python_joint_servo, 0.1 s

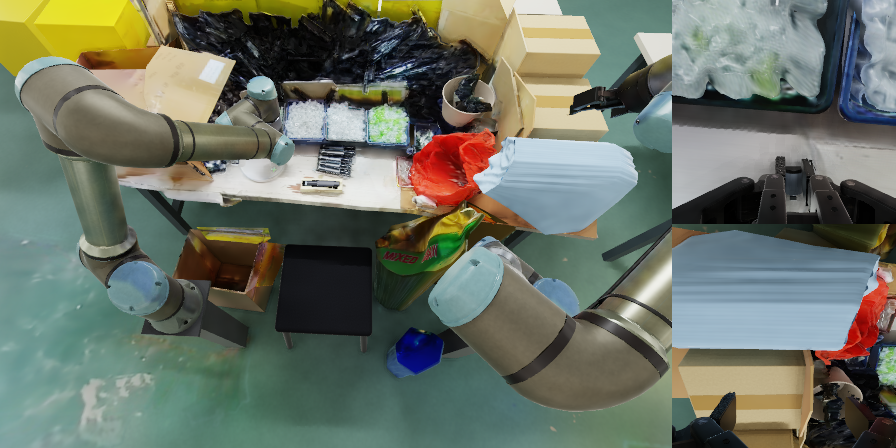R joints 45 -126 110 -94 -70 -40, 378 -529 424, 48 3 -88, -1 100 3, 88. L joints 53 -64 108 -134 -90 140, 531 244 14, 0 0 -100, 7 -100 0, 16. Camera -189 0 972, 44 3 -90, 5 -100 -1
right.servo_j([0.791, -2.200, 1.916, -1.647, -1.214, -0.703])
right.gripper.move(0.088)
left.servo_j([0.927, -1.121, 1.886, -2.337, -1.574, 2.437])
left.gripper.move(0.016)

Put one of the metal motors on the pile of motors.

left.servo_j([0.937, -1.153, 1.836, -2.209, -1.557, 2.515])
left.gripper.move(0.000)
